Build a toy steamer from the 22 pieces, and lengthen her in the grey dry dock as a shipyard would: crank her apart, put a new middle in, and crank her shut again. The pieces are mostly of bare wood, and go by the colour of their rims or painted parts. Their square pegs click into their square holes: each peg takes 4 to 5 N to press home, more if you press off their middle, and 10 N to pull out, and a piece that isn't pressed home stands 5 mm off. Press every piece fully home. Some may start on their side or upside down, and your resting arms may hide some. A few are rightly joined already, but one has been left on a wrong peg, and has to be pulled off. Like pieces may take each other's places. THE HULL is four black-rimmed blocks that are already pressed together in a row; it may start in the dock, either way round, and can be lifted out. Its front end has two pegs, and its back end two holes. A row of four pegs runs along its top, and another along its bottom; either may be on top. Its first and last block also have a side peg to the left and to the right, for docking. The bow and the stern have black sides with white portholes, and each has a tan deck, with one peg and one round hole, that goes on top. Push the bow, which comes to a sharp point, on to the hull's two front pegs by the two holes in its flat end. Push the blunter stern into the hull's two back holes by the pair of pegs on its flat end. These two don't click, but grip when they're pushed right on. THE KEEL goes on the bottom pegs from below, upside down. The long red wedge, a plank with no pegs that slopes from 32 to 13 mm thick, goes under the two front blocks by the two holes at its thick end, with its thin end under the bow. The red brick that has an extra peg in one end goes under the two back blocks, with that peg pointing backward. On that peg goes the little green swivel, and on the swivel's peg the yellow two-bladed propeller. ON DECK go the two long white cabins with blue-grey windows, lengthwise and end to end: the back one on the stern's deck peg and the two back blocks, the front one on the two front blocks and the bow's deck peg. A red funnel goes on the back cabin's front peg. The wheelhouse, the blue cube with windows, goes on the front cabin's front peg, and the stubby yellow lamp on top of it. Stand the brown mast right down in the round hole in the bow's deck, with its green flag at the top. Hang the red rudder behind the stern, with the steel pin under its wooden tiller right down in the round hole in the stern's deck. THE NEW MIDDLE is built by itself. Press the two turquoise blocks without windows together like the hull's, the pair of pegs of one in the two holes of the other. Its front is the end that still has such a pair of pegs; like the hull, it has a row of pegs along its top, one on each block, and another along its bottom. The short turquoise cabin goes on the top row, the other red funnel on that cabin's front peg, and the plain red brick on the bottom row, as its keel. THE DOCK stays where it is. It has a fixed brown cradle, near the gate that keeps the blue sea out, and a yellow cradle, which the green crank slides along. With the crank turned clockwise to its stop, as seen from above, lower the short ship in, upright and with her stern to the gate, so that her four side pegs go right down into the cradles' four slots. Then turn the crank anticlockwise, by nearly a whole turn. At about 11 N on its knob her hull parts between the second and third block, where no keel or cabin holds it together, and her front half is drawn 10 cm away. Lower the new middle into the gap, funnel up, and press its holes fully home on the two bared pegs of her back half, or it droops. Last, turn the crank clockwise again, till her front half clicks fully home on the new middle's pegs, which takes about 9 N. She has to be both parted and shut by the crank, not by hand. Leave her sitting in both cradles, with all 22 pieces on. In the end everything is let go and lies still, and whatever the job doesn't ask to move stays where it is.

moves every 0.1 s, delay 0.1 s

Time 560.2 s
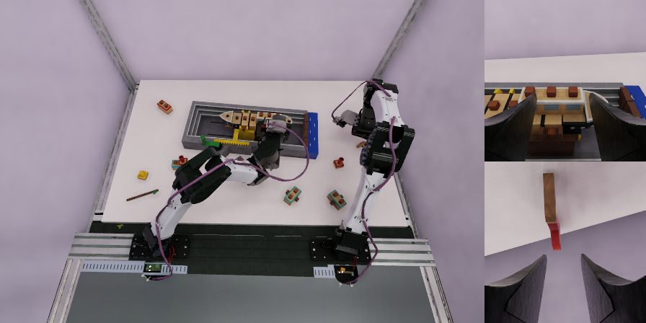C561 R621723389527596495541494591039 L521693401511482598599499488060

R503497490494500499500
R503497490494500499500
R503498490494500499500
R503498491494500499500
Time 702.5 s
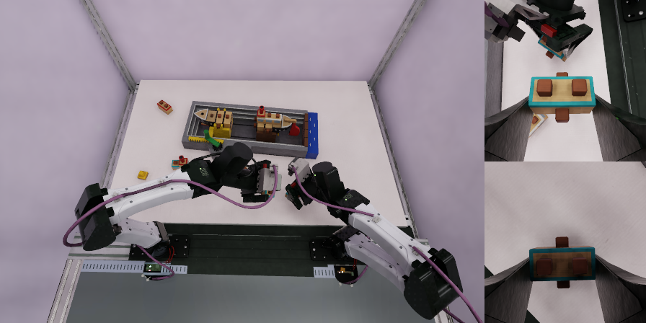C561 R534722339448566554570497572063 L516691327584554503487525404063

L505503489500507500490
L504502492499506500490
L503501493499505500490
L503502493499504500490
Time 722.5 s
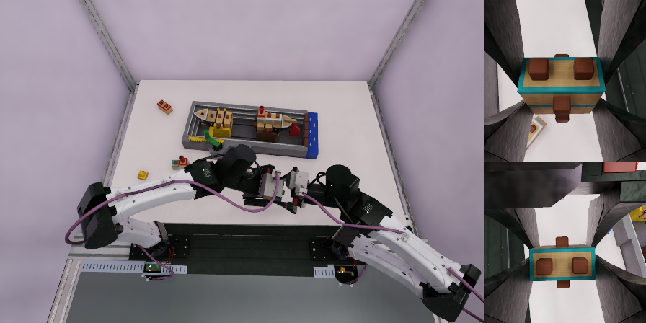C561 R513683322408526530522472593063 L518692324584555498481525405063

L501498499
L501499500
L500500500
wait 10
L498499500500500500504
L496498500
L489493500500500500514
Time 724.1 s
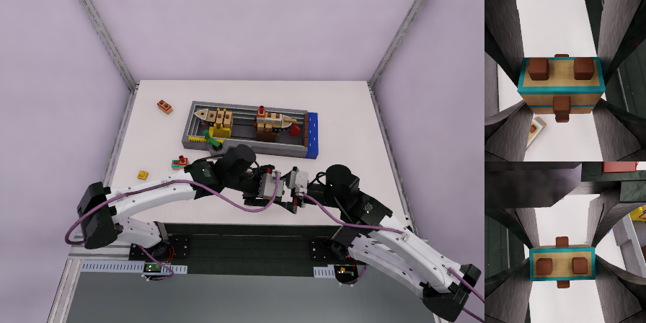C561 R513683322408526530522472593063 L518692324584554498481526405063

L481489500500500500513
L472487501500499502521
R501498499 L462501505498497509511
R500495498503499503490 L462520510496494516508
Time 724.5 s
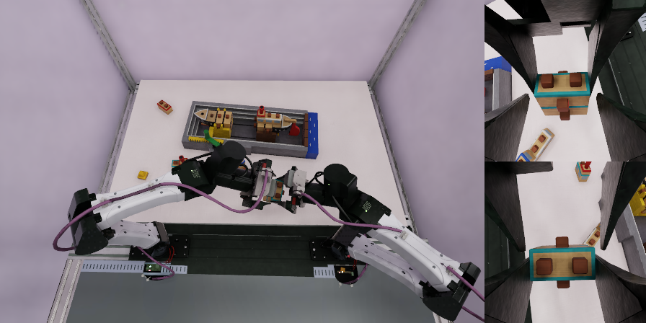C561 R513685322409529530523474594063 L516676321592539493479534408085

R500495498503499503490 L465532511494492520500
R500495498503498503490 L472539508494492521500
R500496499502499502490 L475541508493492521500
R499496498502499502490 L477540509494491520500
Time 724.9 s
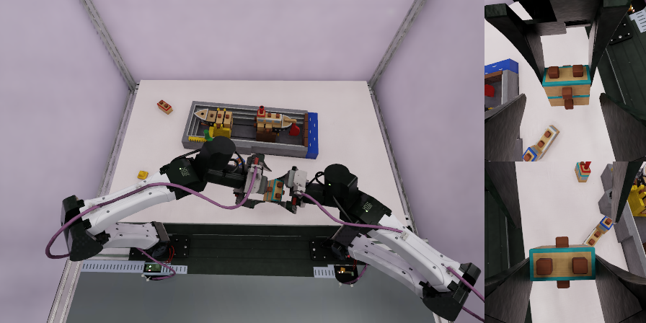C561 R513684322409528531523474594063 L513675321592539492478534409085

R499496498502498502490 L477539510494491520500
R499496498502498502490 L478539510494491520500
R500496499502499502490 L478539510494491520500
R499496498502498502490 L478539510494491520500
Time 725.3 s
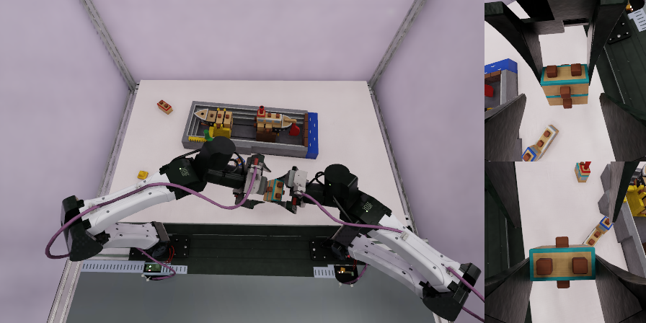C561 R513684322409528531523474594063 L513675321592539492477534409085

R499496498502498502490 L478538511494491520500
R499496498502498502490 L478538511494490519500
R499496498502498502490 L478538511494490519500
R499496498502498502490 L479538511494490519500
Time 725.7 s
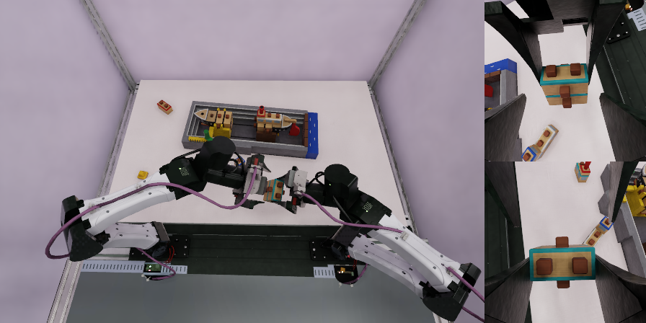C561 R513684322409528531523474594063 L513675321592539492477534409085

R499496498502498502490 L479539511494490519500
R499497498502498502490 L479539511494490519500
R499497499 L479539511494490520500
L479539511494490519500
L479539511494490519500
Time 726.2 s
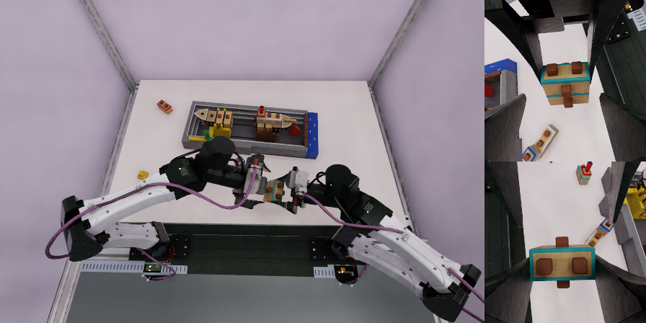C561 R513683321408527529522473594063 L513675321592539492477534409085

L500500500500500500500
hold
L499503501
L493519506497495509500
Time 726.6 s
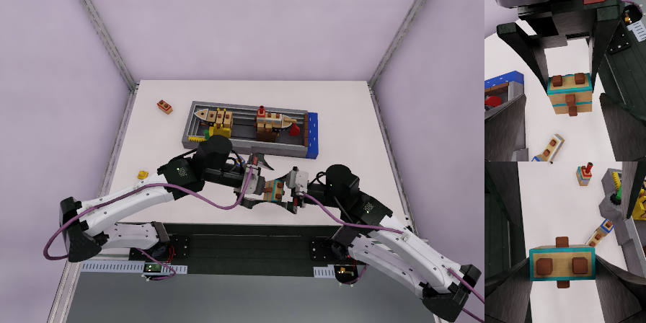C561 R513683321408527529522473594063 L515666319595528488477541412085

L492533509495493514500
L491538511494492516500
L490539512494491517500
L490541512494491517500
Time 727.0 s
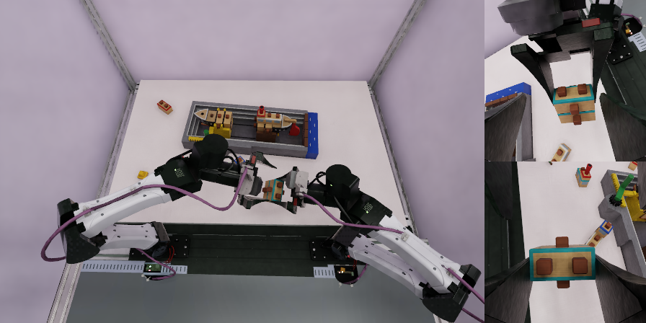C561 R513683322408526529522473594063 L515664318596525487477542412085

L492533510495493514500
L496517505497496507500
L497510503498498504500
L496514505498496506500
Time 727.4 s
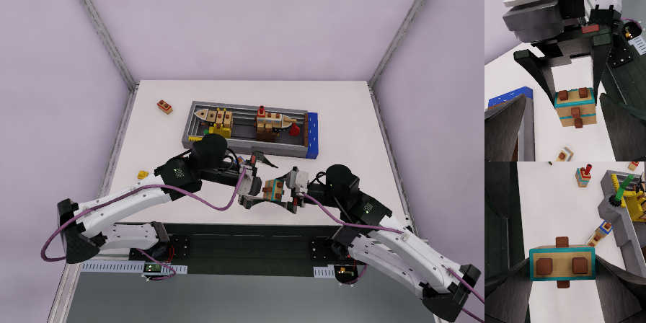C561 R513683322408526529522472594063 L516660317597520484476546414085

L495524508496494510500
L496535512494492515500
L496541514493491517500
L496543514493491518500
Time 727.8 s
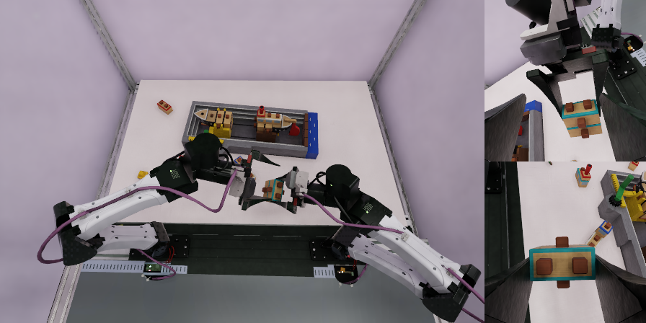C561 R513683322408526529522472594063 L516655315597514481477550416085

L496543515493490518500
L496543515493490518500
L496543516493490518500
L495543516493490518500
L495543516493490518500
L495543516493490518500
L495543516493490518500
L495543516493490518500
L495542516493490517500
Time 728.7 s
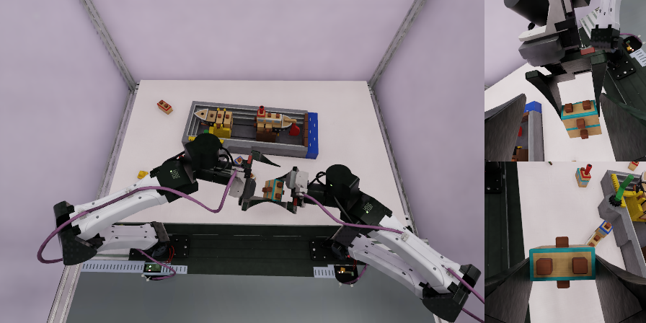C561 R513683322408526529522472594063 L516656315597515481476549416085

L494539514493491517500
L493532510494492514500
L492527507495493512500
L492524507495494511500
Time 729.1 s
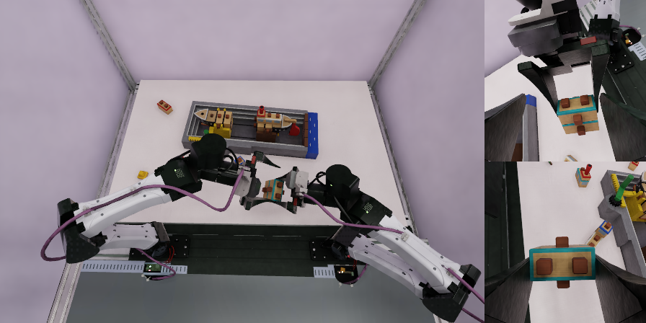C561 R513683322408526529522472594063 L517660316597519483476546415085

L492524507495494511500
L492524507495494511500
L492524506495494511500
L492524506495494511500
L492524506495494511500
L492524506495494511500
L492524506495494511500
L493522505495495510500
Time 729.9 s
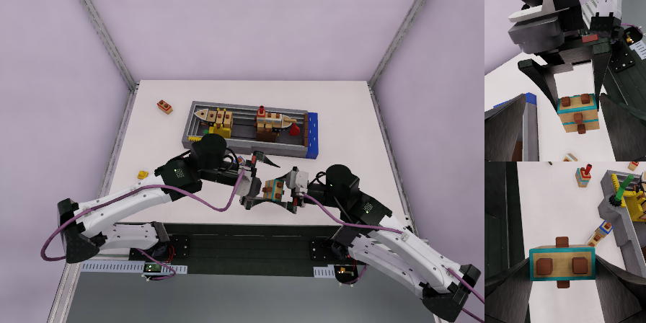C561 R513683322408526529522472594063 L516661317597521485476546414085

L494519503496496509500
L495515501496498507500
L496512500497499505500
L496510499497499504500
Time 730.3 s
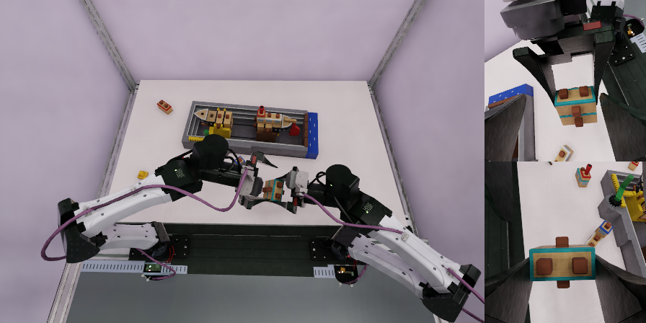C561 R513683322408526529522472594063 L516664318596525487477543413085

L497509499497500504500
L497509499497500504500
L497509499497500504500
L497509500497499504500
L496509500498499504500
L496509499498499504500
L497509499497500504500
L497509499497500504500
L497509498497500504500
L496509499497500504500
L493516501496498507500
L491523503495496511500
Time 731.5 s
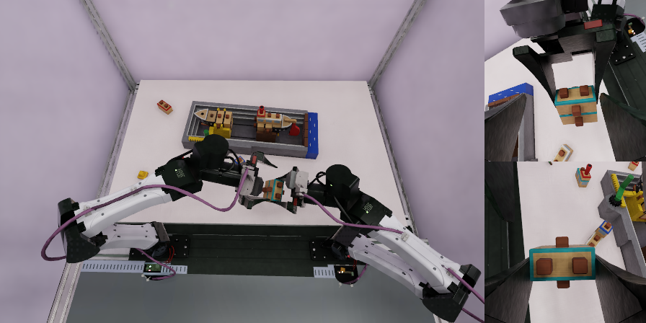C561 R513683322408526529522472594063 L516664318596525488477543413085

L487533506494494515500
L484539508493493518500
L486533507494494515500
L485531506494494515500
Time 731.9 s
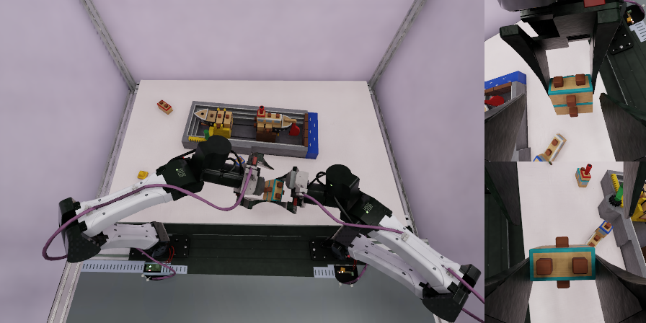C561 R513683322408526529522472594063 L514671321593535492478537410085

L486528504495495514500
L486527504495495513500
L488524504495495512500
L489520504496496510500
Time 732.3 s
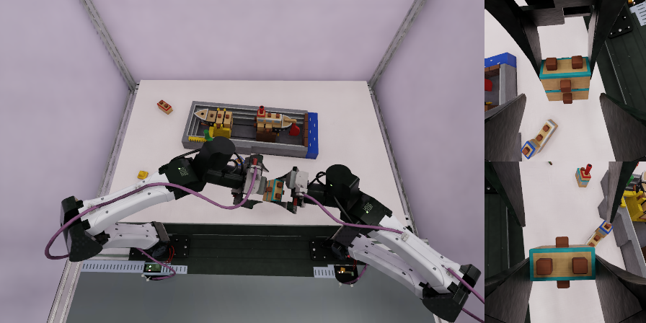C561 R513683322408526529522472594063 L511677322590544495479533408085

L490519503496497509500
L490517502496497509500
L490516502496497508500
L491515501496497508500
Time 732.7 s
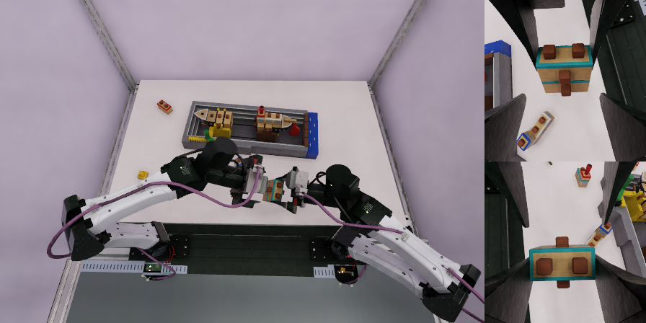C561 R513683322408526529522472594063 L510681323587549496480530407085

L491512500497498507500
L492511500497498506500
L493509499497499505500
L494507499497499504500
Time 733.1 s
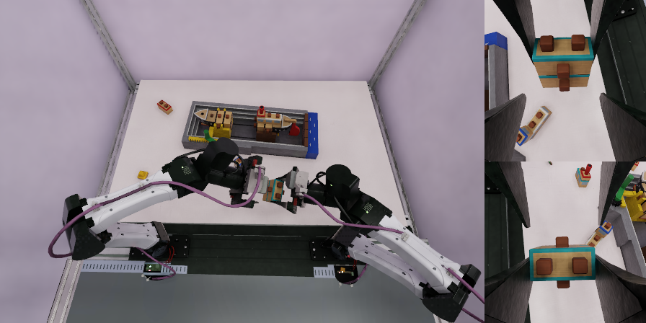C561 R513683322408526529522472594063 L509683324586551498480529406085

L494507499497499504500
L495506499497499504500
L495506499498500504500
L495506499498500504500
L495505498498500503500
L495504498498500503500
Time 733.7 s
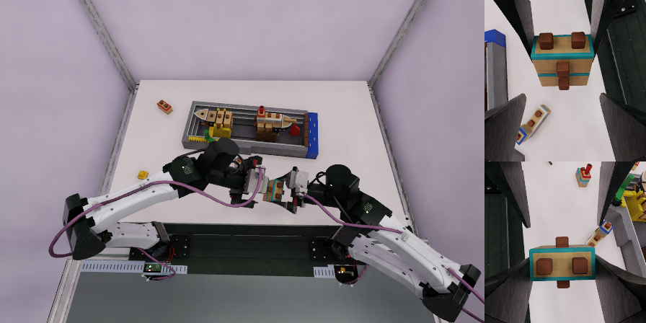C561 R513683322408526529522472594063 L509684324585552498480528406085

L495504498498500503500
L495504498498500503500
L495504498498500503500
L495504498498500503500
L496503499
L497501499
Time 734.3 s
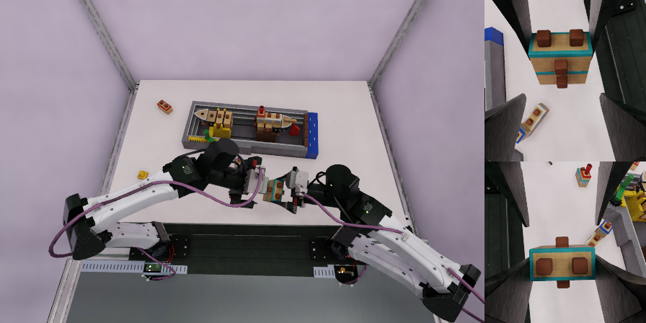C561 R513683322408526529522472594063 L508685324584554497480527406085

hold
hold
hold
hold
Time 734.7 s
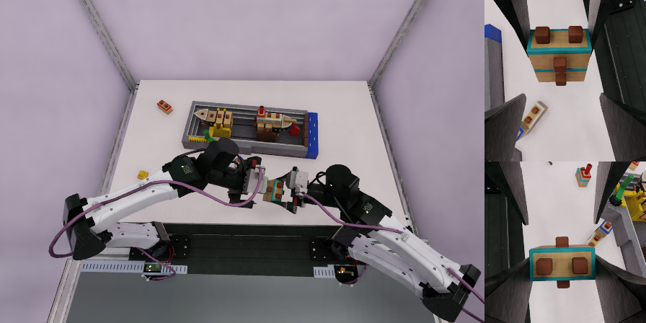C561 R513683322408526529522472594063 L508685324584554497480526406085

hold
R507500510500506500490 L490505510501497503479
R514500520500511500490 L480509521502494507479
R514500520500511500490 L479509520502494508484
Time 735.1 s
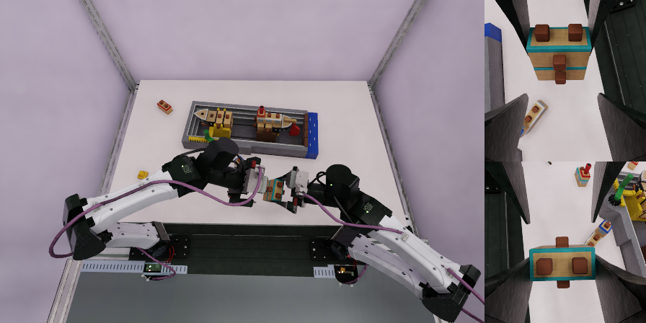C561 R514683324409526533525473593063 L506685326583556499482526405065

R517500522500512500490 L474511521503493510500
R519499522500512500490 L471514521503494512500
R523499527500515500490 L465518525503492515500
R525499527501515500490 L460520528503491516500
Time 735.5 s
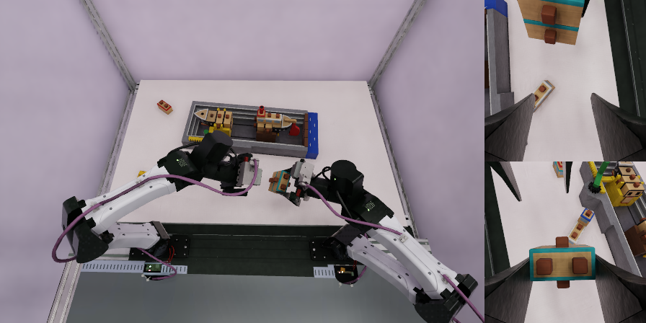C561 R520684332415527546539473588063 L498688334577563508487527405064

R523498524501514501490 L459521525503492517500
R523498522501514501490 L458522522502493518500
R521498519501512501490 L458522521502493519500
R519498516501511500490 L458522520501494519500
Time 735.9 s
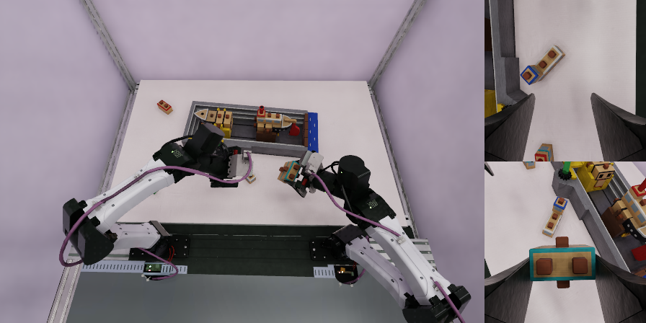C561 R528684340423527558552473581063 L487694343566574516492528404064

R518497514501510500490 L458523519500494519500
R513497511501507500490 L457524519499494519500
R510497508501506500490 L457524518498495519500
R508497506501504500490 L458524518498495519500
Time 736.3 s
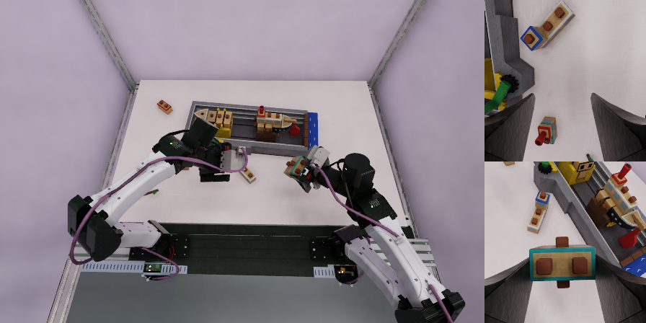C561 R532684344429527565559473576063 L475700350551584520495526404064

R504497504501503500490 L458524518497496519500
R503497503 L458524517496497519500
R501497501 L458524518495497519500
R501497501 L469517510496498514500
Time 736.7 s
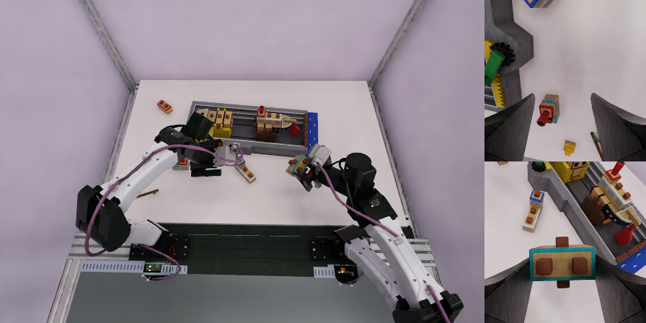C561 R533684345430527566561473575063 L463708358535592520497523403064

R500497501 L469517510495499514500
R500497501 L468518510494499514500
R500497501 L462522515493498515500
R500497501 L458525515491498516500
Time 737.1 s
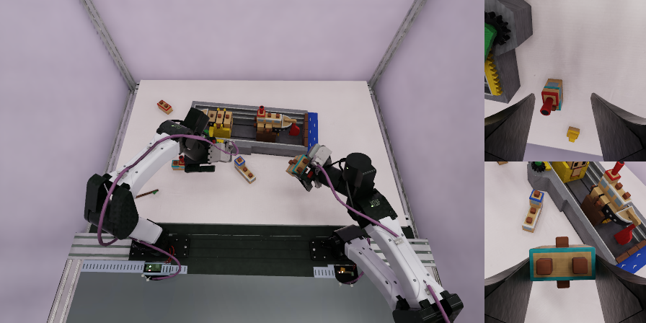C561 R533684345430527566561473575063 L454713363523596517497518402064

R500497501 L459523512490500516500
R500497501 L464519510491501514500
R500497501 L474513505493502511500
R500497500 L478511501493502509500
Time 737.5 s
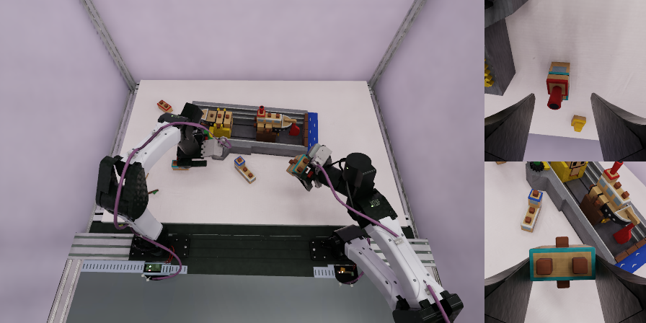C561 R534684345431527567561473574063 L444720370511599511498511401064

R500497500 L480509499493501508500
R500497500 L480508499493501507500
R500497500 L481509497493500507500
R499497500 L484508495493501506500
